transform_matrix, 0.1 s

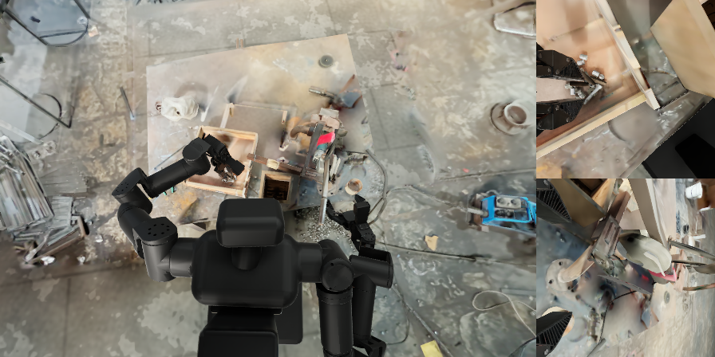R 270 -339 240, 80 19 -56, 25 -97 2, 108. L 380 156 92, -13 -7 -99, -82 56 7, 27. Camera 1 -44 1254, 30 1 -95, 6 -100 1
right matrix: 0.543 0.245 0.803 0.270 0.151 -0.969 0.194 -0.339 0.826 0.016 -0.564 0.240; gripper: 0.108
left matrix: -0.551 -0.824 -0.131 0.380 -0.824 0.562 -0.072 0.156 0.133 0.068 -0.989 0.092; gripper: 0.027

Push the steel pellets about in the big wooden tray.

left matrix: -0.600 -0.789 -0.134 0.369 -0.794 0.607 -0.021 0.137 0.098 0.094 -0.991 0.074; gripper: 0.026
